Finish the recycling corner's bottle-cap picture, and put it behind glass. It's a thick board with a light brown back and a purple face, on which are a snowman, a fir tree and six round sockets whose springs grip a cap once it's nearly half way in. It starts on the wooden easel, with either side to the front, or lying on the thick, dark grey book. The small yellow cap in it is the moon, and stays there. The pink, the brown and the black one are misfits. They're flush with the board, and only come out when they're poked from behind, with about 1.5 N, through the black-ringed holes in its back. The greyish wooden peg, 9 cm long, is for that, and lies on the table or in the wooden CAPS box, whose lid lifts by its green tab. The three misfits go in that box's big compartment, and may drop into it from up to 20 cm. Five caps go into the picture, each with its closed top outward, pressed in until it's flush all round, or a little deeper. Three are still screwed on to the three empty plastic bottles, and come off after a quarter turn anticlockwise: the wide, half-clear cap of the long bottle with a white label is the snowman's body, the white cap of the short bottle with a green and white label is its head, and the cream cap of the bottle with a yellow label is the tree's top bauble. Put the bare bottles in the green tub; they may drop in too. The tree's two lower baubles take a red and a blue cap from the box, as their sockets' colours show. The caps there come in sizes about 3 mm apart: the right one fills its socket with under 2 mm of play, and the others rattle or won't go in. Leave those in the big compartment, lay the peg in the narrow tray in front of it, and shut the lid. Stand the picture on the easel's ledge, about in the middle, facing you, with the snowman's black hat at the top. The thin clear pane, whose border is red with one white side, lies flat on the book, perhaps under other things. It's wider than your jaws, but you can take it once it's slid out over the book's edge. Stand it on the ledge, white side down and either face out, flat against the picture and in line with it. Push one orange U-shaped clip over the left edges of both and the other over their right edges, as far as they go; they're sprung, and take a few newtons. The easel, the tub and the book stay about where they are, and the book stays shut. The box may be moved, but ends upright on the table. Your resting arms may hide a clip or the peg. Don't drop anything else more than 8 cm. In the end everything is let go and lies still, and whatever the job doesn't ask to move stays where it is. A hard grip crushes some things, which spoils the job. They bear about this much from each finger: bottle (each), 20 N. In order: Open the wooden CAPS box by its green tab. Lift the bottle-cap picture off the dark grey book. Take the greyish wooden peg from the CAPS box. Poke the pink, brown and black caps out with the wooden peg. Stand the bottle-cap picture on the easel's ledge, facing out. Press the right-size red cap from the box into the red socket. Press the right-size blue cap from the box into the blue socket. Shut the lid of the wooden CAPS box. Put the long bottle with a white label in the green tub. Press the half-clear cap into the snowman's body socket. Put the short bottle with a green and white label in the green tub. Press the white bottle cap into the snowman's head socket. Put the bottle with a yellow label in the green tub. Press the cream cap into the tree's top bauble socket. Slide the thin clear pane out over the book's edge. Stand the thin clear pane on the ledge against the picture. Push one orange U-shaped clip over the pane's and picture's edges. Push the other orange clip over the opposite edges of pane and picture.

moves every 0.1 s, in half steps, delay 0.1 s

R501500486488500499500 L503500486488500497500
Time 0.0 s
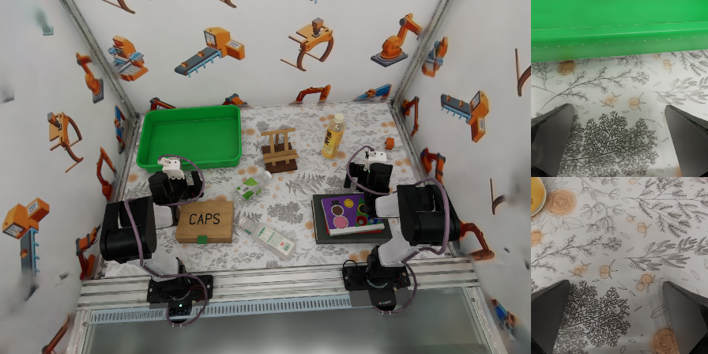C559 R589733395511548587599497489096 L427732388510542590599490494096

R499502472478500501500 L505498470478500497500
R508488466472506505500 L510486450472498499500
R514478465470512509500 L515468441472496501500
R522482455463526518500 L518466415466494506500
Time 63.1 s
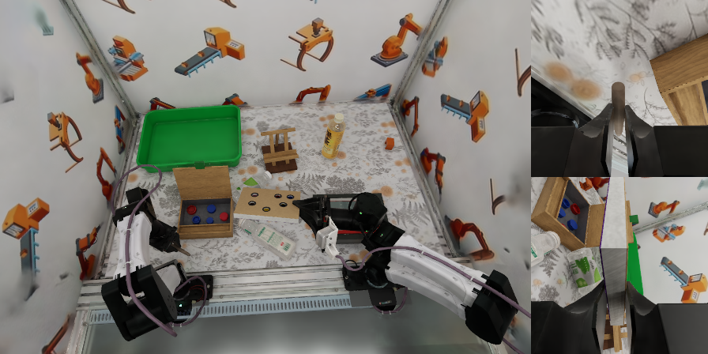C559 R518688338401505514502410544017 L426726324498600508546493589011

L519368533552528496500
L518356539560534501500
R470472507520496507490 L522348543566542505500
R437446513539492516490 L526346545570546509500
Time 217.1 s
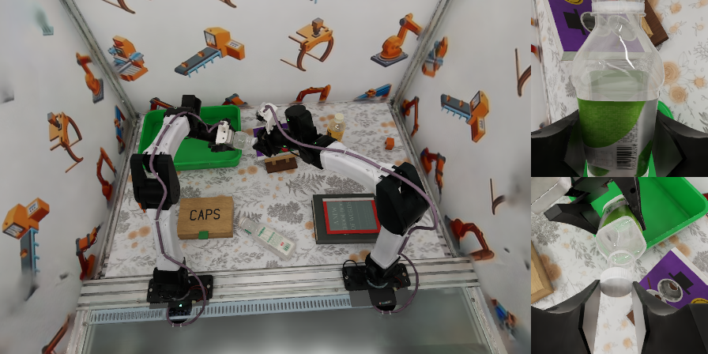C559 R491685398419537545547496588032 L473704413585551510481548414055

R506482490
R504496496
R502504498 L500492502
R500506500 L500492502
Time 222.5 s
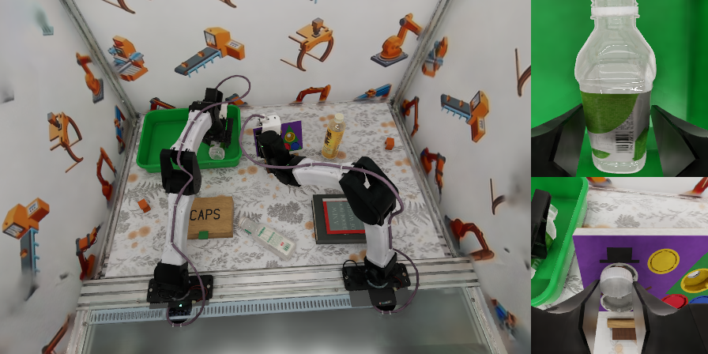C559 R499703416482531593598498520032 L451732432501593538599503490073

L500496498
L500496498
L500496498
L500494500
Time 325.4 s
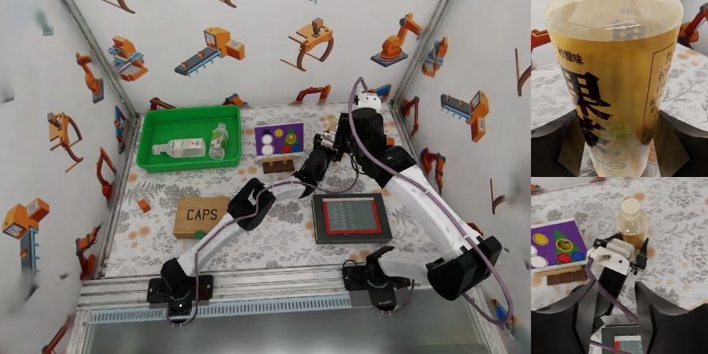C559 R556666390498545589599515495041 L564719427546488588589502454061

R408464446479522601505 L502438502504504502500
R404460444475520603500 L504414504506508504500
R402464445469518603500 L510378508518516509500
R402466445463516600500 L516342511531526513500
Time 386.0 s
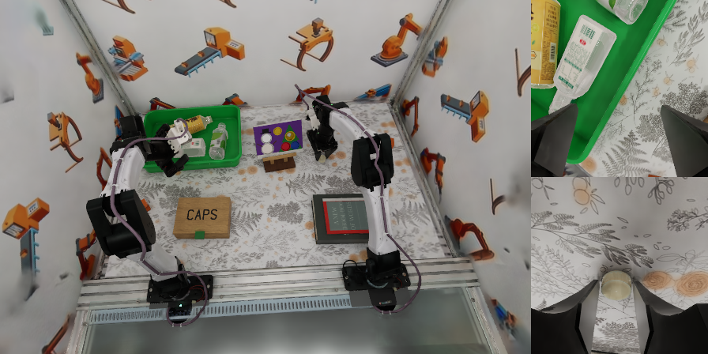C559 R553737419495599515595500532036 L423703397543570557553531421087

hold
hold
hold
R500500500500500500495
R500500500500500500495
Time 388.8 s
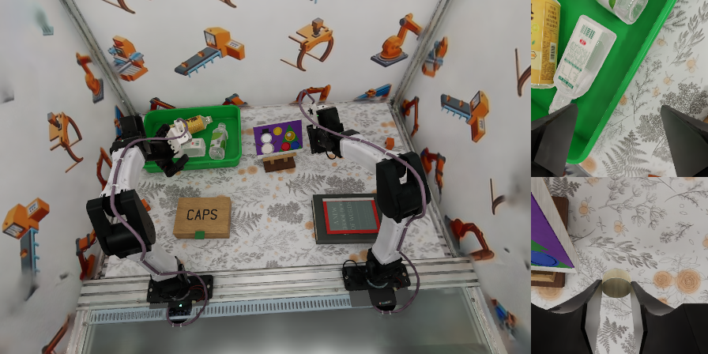C559 R543715418484568571597496526029 L423703397543570557553531421087

R417368510593516532500
R412382502583512532500
R422422506561508525500
R436456509543506518500
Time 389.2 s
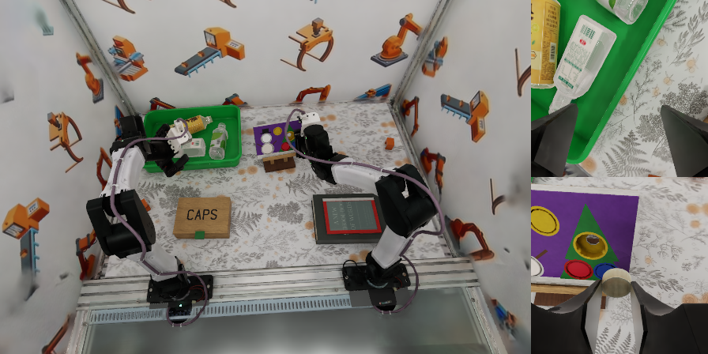C559 R528705415479539590597497524029 L423703397543570557553531421087

R467482526529508513500
R488510536518508507500
R498508536514506505500
R499490532514506507500
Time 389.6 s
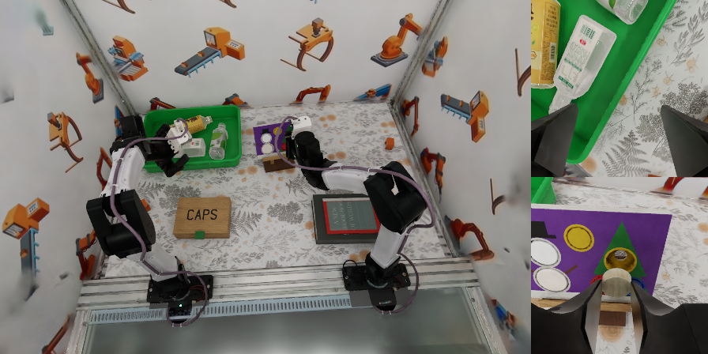C559 R522705416478530593597498523029 L423703397543570557553531421087

R497476530516504509500
R499470532518504509500
R501474528516504509500
R499478524514504507500
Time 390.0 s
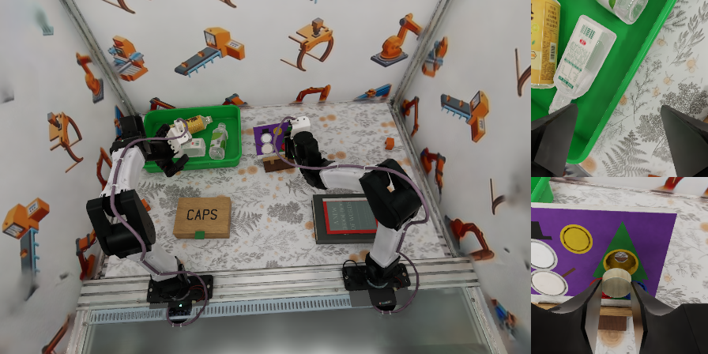C559 R521706418479529593597498523029 L423703397543570557553531421087

R497478520514504507500
R497478518514502507500
R499480518514502507500
R499480516514502507500
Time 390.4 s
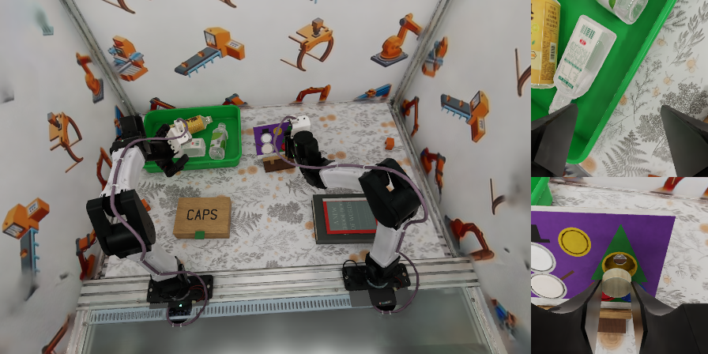C559 R521706418479529593597498523029 L423703397543570557553531421087

R499480514512502507500
R499480512510502504500
R500484508508502502500
R502490506
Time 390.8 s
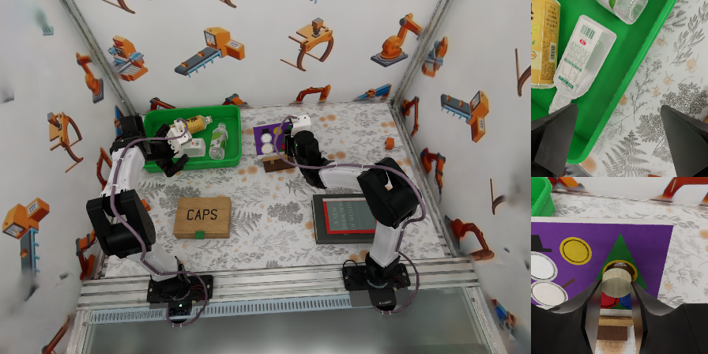C559 R521704420479525595598500522029 L423703397543570557553531421087

R502496502
hold
hold
hold
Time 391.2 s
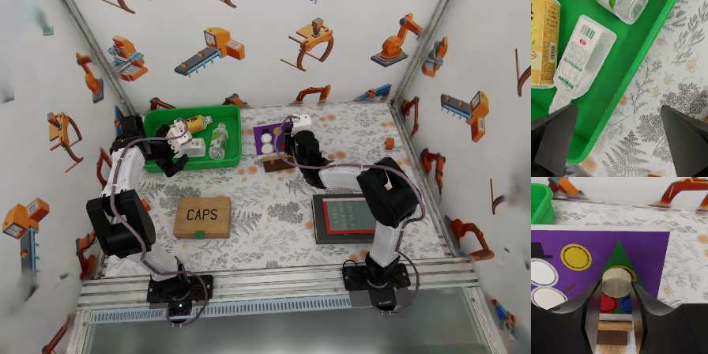C559 R521703420479522595598500521029 L423703397543570557553531421087

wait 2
R500502500502502500500
R500500500504504500500
R498502500504504500500
R498502500506504500500
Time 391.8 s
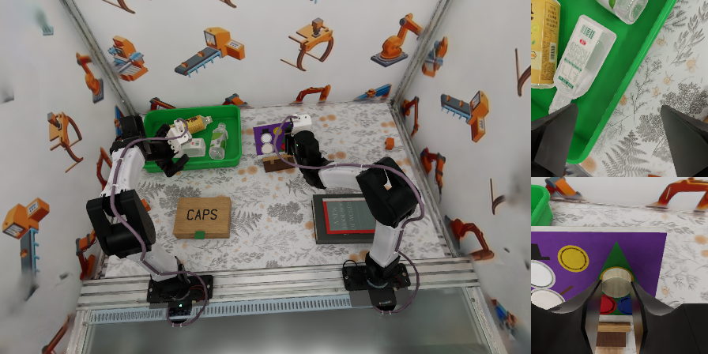C559 R522703421481522596598499520029 L423703397543570557553531421087

R498504500
R498504500
R496508498504500500500
R496510496
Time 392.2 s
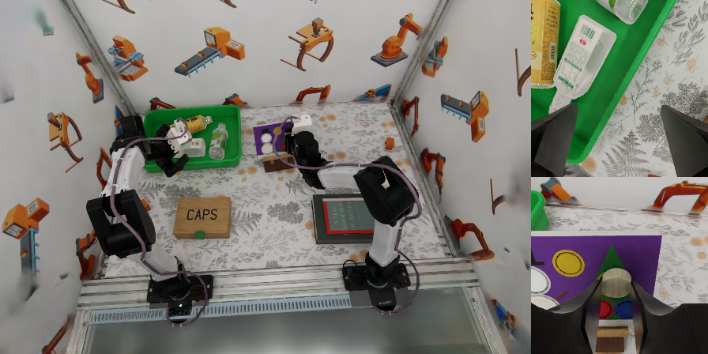C559 R522703422483519597598499517029 L423703397543570557553531421087

R498512496
R498514496
R498516496
R496518494
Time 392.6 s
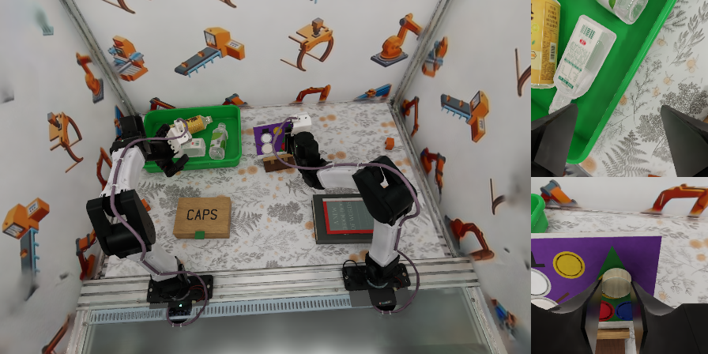C559 R522703422484518597599499517029 L423703397543570557553531421087

R496518494
R496518492
R496518492
R496518492
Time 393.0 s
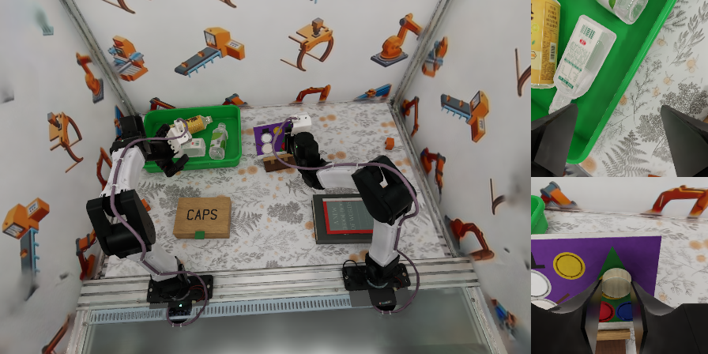C559 R522703423484517597599499517029 L423703397543570557553531421087

R496518492
R496518492
R498516494496496498500
R498516494494496498500
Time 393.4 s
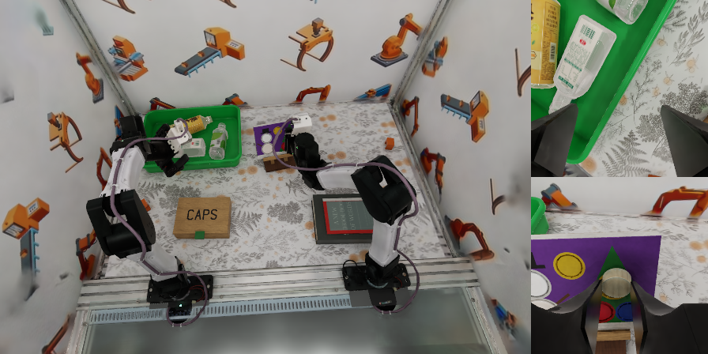C559 R522703423484516597599499517029 L423703397543570557553531421087

R500516494494498496500
R500514494494498496500
R500514496494498496500
R500512496
R500512496
R500512496
R500512496
R500512496
R500510496
R500510496
R500510496
R500508498
R500508498
R500506498
R500508498
R500508498
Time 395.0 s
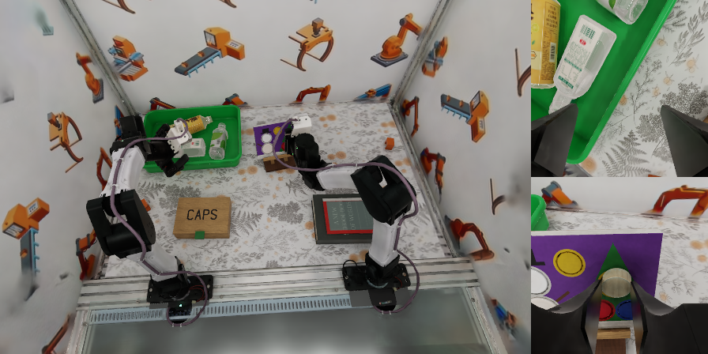C559 R522703422483516597598499517029 L423703397543570557553531421087

R500506498
R500506498
R500506498
R500506498
R500506498
R500510496498496504500
R500512496498492510500
R494518494498490492500
R490512494503490476500
R494516494498496498500
R502522496491502524500
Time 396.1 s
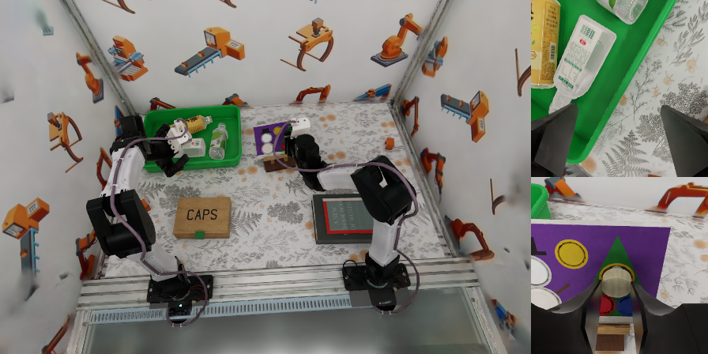C559 R521705421480518596598495522029 L423703397543570557553531421087

R500524494492500504500
R496528490497496478500
R496528492494498494500
R504528494489504518500
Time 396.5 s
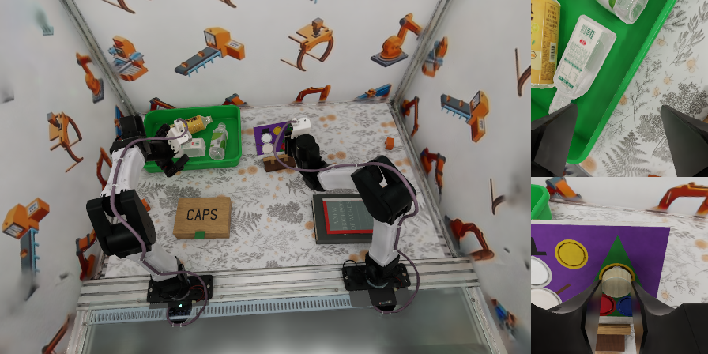C559 R521705421479518596598496522029 L423703397543570557553531421087

R502526494490502506500
R498524494495500488500
R498522496494500490500
R500518498494500498500
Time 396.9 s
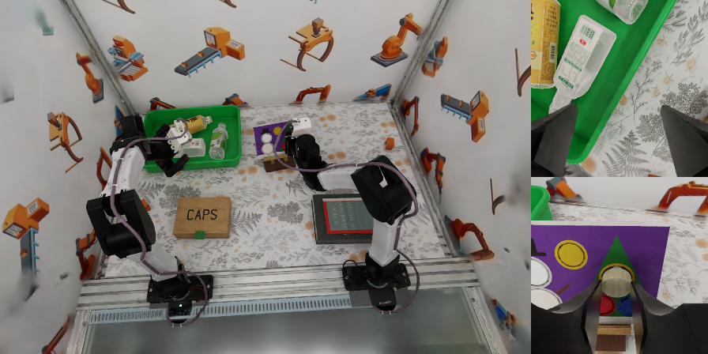C559 R521705421479518596598498521029 L423703397543570557553531421087

R502518498494502500500
R500518498494502500500
R500518498494502500500
R500518498494502500500
R500518498494502500500
R500518498494502500500
R502518498494502500500
R500518498
R500518498
R500518498
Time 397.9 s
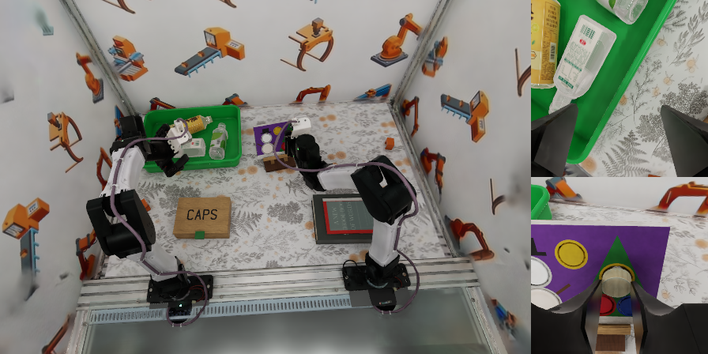C559 R521705422479518596598497521029 L423703397543570557553531421087

R500518498
R500518498
R500518498
R502520498494502506500
R502522498491502512500
R500524496490500498500
R498528496489496479500
R500526498484498489500
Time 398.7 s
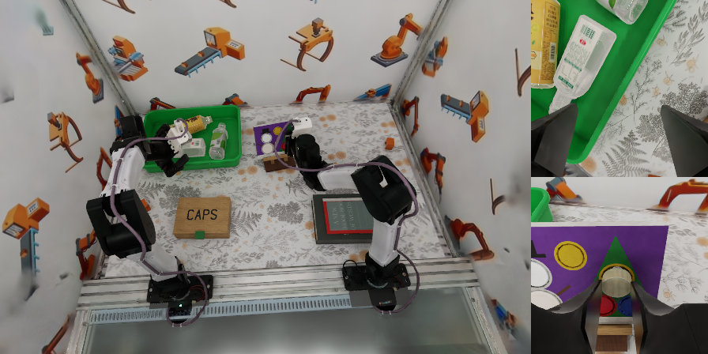C559 R521705422480518596598500521029 L423703397543570557553531421087

R502524500482502505500
R500522498484500497500
R498520496487496483500
R498516498486496491500
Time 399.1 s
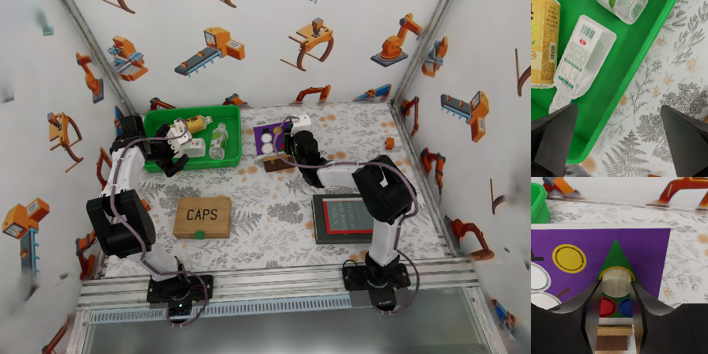C559 R521706423481523595598499520029 L423703397543570557553531421087

R500512500486500503500
R498508498488498501500
R496506498492496500500
R494506498494496500500
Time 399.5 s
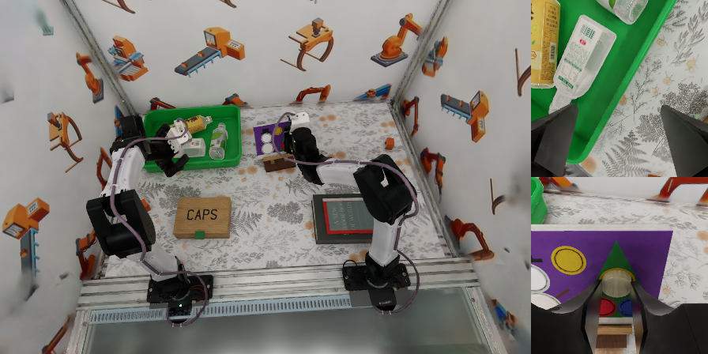C559 R521706423482527595598498520029 L423703397543570557553531421087

R496506498496496500500
R496504498
R496504498
R496506498
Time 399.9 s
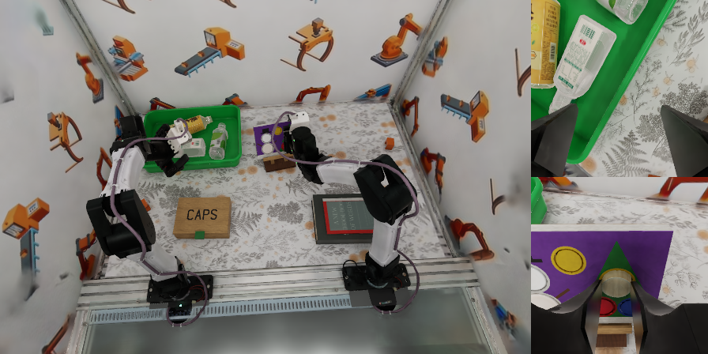C559 R521706423482528594598498520029 L423703397543570557553531421087

R496504498
R496506498
R496506498
R496504498
R496504498
R496504498
R496504498
R496504498
R498504498498498500514
R500502498500500500509
hold
R498478508510502504500
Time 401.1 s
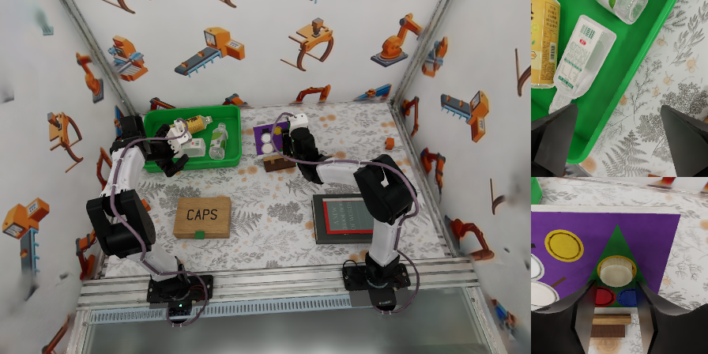C559 R522710421482534592598496521039 L423703397543570557553531421087

R498460508514504509500
R496448506518504511500
R496444508519504513500
R496430508519500515500
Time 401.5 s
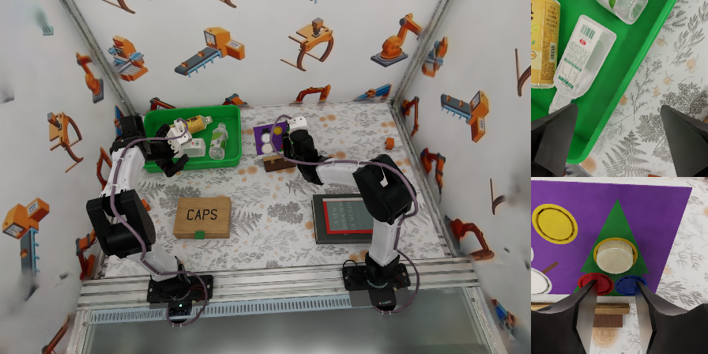C559 R522714420483539590597494522039 L423703397543570557553531421087

R496412510521498517500
R495408512523500517500
R493404514525500517500
R493400518527502519500
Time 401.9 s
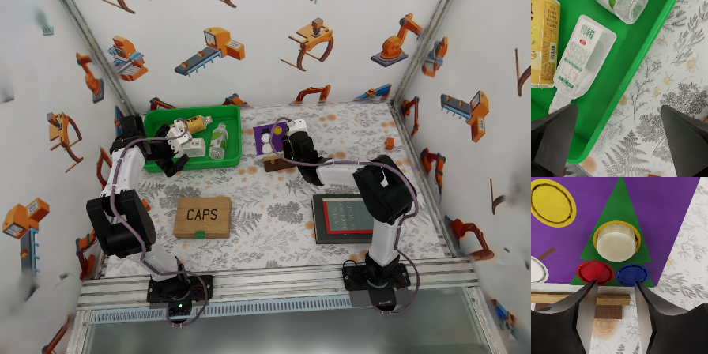C559 R523716418482543589597493523039 L423703397543570557553531421087

R493402520527502519500
R493402522527504519500
R493400522529504519500
R493406522527504519500
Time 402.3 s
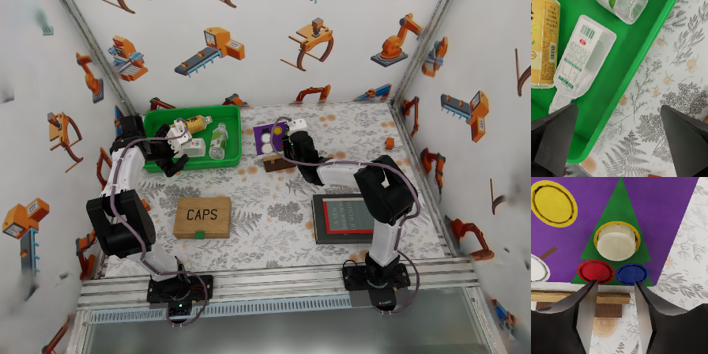C559 R523715418482542589597493523039 L423703397543570557553531421087

R493424520523502517500
R491448518517502513500
R491470514514500509500
R493480512510500506500
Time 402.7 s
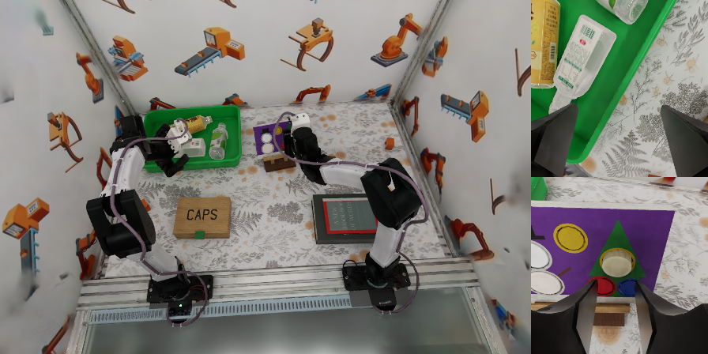C559 R522706419480534592597497523039 L423703397543570557553531421087

R496486508506500504500
R498496504
hold
hold
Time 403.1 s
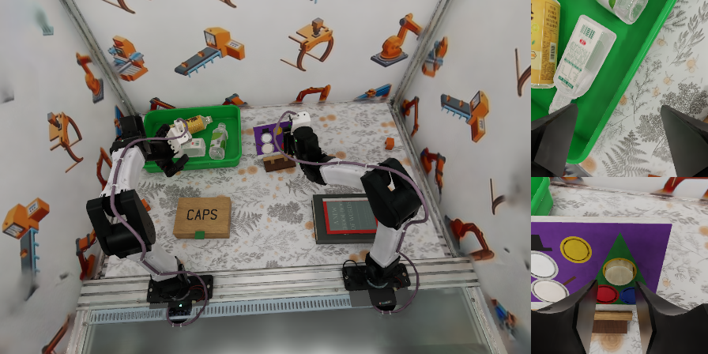C559 R521704420479530593597499523039 L423703397543570557553531421087

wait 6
R502500506500502498495
R504498510500502498495
R504498510500500498490
R504504510500500498490
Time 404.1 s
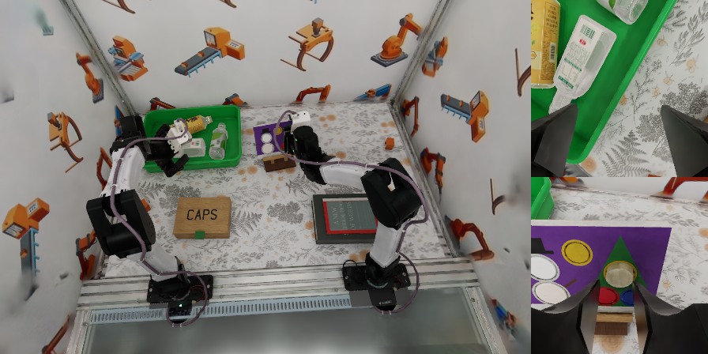C559 R521703420479529593597499522032 L423703397543570557553531421087

R504510508498500498490
R500512508498500498490
R498514508498500498490
R498516510498500496491
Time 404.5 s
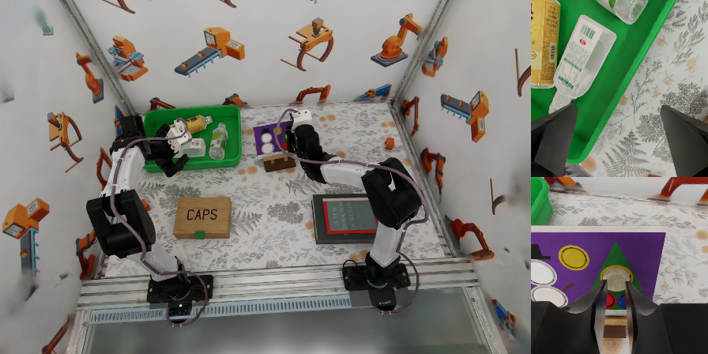C559 R522702421479529594598499522017 L423703397543570557553531421087

R500518510496500496493
R499520512496500496494
R500522510496500496495
R500526510496500496500
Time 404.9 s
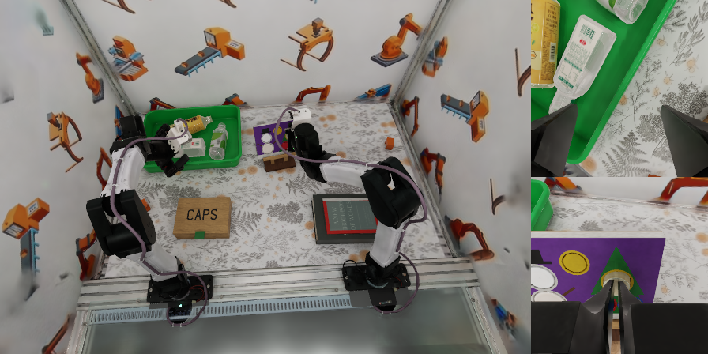C559 R522701422480528594598500521003 L423703397543570557553531421087

R500530508496500496500
R500526510496500496500
R499522512
R497518512
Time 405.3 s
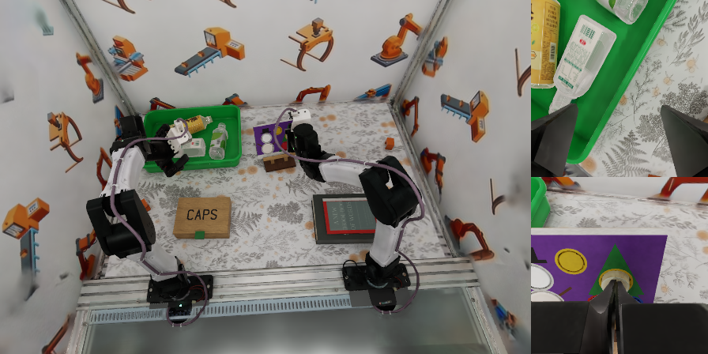C559 R522703423480529594598499521000 L423703397543570557553531421087

R498518510
R498520510
R498520510
R498520508
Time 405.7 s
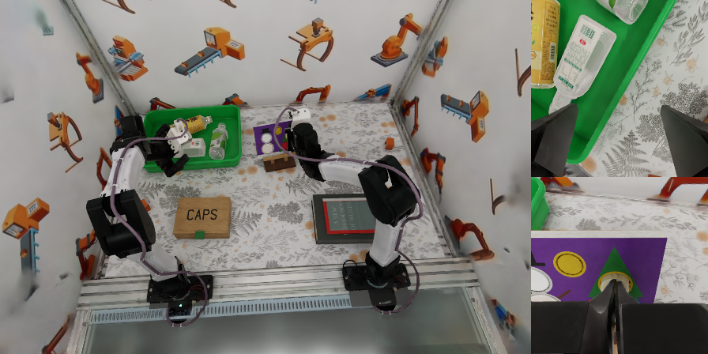C559 R522703423480529594598499521000 L423703397543570557553531421087

R498518506
R498518506
R498518506
R498516504
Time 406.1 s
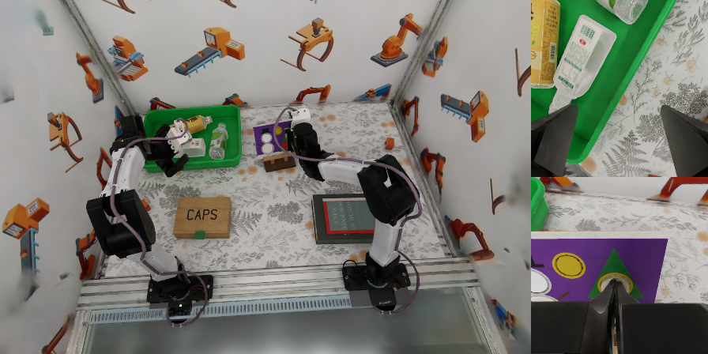C559 R521704424480529594598499521000 L423703397543570557553531421087

R500510502
R500506502
R500506500
R500506500
R500506500
R500506500
R500506500
R500506500
